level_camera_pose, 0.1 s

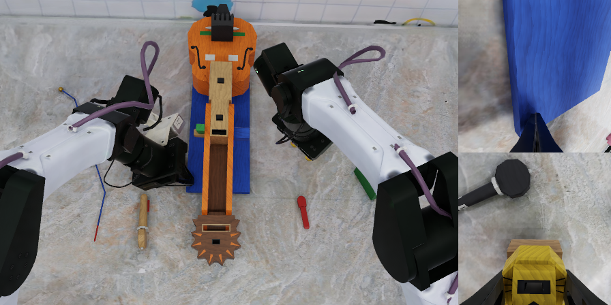R 168 786 444, 29 93 23, 66 -2 -75, 42. L -54 818 374, 60 80 -1, 80 -60 -1, 0. Camera 841, 2 88 47, 100 -2 0
R542697361529593523566498425042 L486704343560580499580440499000

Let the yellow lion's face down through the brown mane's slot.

R541692360528593524566500425000 L483710340556582496583444501000
